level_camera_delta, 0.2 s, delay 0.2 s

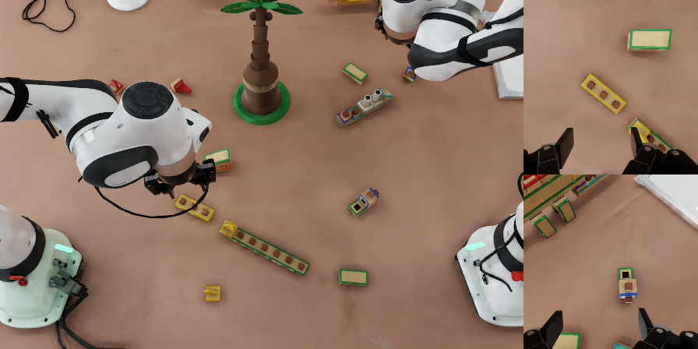R 337 896 739, 28 89 36, 78 1 -63, 83. L -174 884 348, 1 100 0, 98 -1 22, 65. Camera 1048, -2 92 40, 100 2 0

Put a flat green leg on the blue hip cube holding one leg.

R439516512482503515499 L500500500500500500499
